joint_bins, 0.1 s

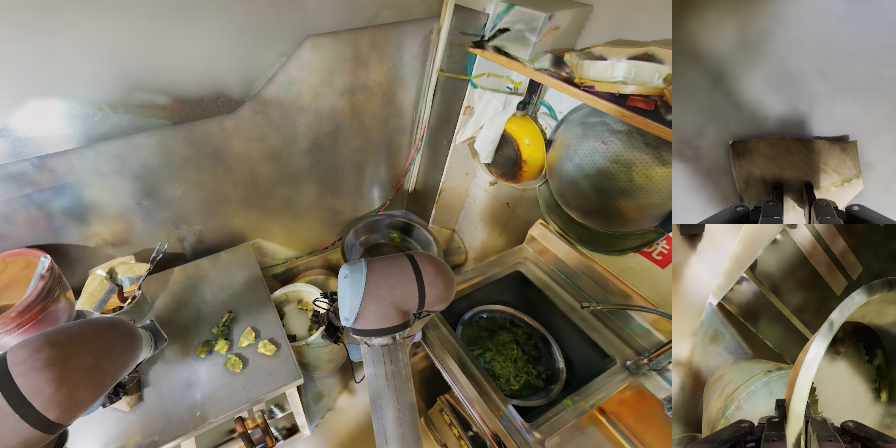R joints 102 -40 119 -185 -68 39, 501 116 -104, 17 41 -90, 35 83 44, 14. L joints 137 -67 123 -146 -90 -72, 236 674 19, 0 1 -100, -87 -50 0, 18. Camera -50 37 1018, 70 2 -72, 2 -100 -1

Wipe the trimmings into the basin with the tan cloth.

128 128 128 128 128 128 0 125 128 129 128 128 125 51
